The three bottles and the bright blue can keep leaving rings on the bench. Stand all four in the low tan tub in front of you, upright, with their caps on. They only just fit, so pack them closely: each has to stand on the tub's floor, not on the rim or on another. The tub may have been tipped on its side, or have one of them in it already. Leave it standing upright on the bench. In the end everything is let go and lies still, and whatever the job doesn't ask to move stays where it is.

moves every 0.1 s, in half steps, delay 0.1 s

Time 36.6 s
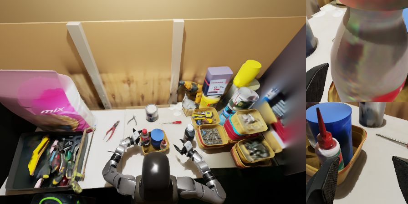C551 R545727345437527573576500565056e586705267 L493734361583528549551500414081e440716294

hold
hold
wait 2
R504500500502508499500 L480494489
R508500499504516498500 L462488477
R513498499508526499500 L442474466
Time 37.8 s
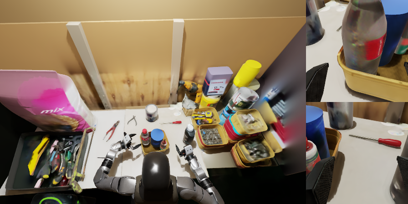C551 R552727344467520592594494535070e582709259 L478731352582528550553499415081e432711283

R537490500518552501509 L470484495504488498500
R533492501516546502500 L468486496504486498500
R523494503512536502500 L468486496504486498500
R519496505510530502500 L468486496504486498500
R510498504505520502500e475526502 L468486496504486498500
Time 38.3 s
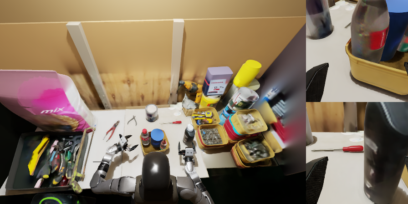C551 R561725345504507600600494497081e574717256 L472730349577528557560498420081e430708278

R506500504503514503500 L466486497504486498500e498498475
R507500506503516503500 L466486497504486498500e499500477
R508494510506518504500 L466488497504486500500
R509498511504520505500 L465490495503486501500
R508502510502518506500 L465488495502486499500
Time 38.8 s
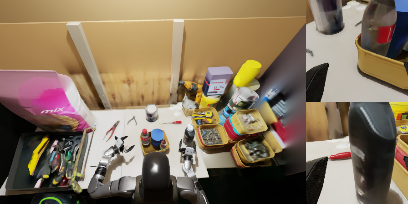C551 R564723347519502598598497481081e570722257 L465728348571527565568498426081e429707272

R502504506502510504500 L465486495502486499500
R496506502 L465488495503486501500
R491504499 L463488494504484500500
R489502500 L458486494504484500500
R489500500 L471488497504488498500
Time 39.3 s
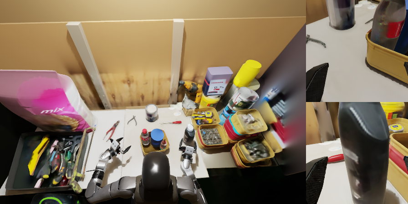C551 R566723348526502597597499474081e568724259 L458727345564527572575498434081e429704267

R491500499 L483492501502494499500
R494500500 L493494503
R496500500 L494498500
L494500500
L494500500
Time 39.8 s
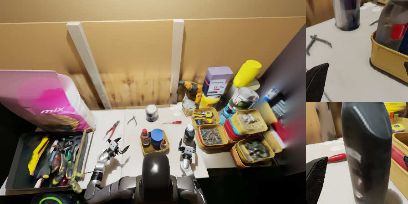C551 R565724348525502597597499475081e568725259 L456726345562526574577498436081e429703266

L494502500
L496502500
L496502500
hold
hold
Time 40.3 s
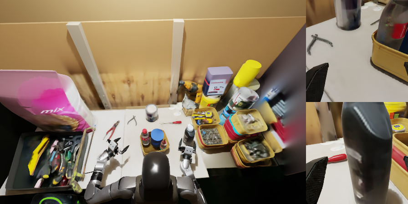C551 R565724348525501597597499475081e568725260 L455726345562526574577498437081e429703265

hold
R511498521
R522498543
R529502564
R532510571
R527510564
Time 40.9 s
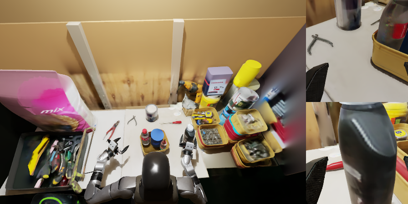C551 R567722357524499597597499476081e569726266 L455726345561526574577498437081e429703265

R524514553
R517510530496500502475
R510508513496500502475
R503504503497500503484
R503504503496500502484
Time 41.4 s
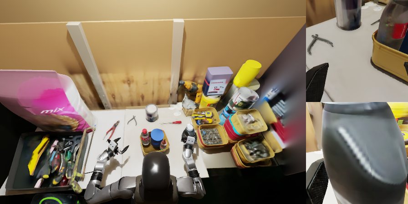C551 R570723364525500597597499475073e569726274 L455726345561526574577498437081e429703265

R503504503498500501485
R498480501
R493454499502498499490
R464430487513486490490
R439406478530478483490
